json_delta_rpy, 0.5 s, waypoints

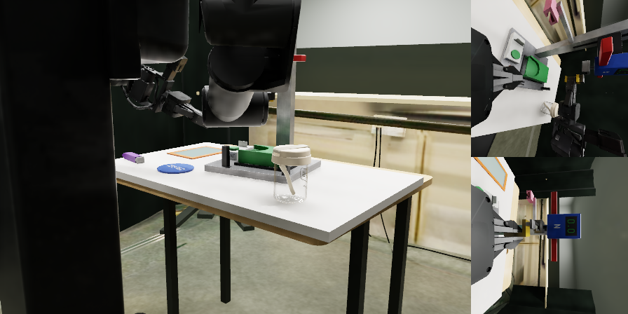R 287 -83 215, 98 18 0, 18 -98 0, 9. L 226 85 136, 37 -80 -47, -91 -42 0, 0. Camera -553 -718 276, 73 65 -21, 67 -75 0

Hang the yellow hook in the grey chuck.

{"right": {"position": {"x": 7.9, "y": -0.7, "z": 6.7}, "rotation": {"roll": -0.7, "pitch": 0.3, "yaw": -0.2}, "grip": 0.00}}
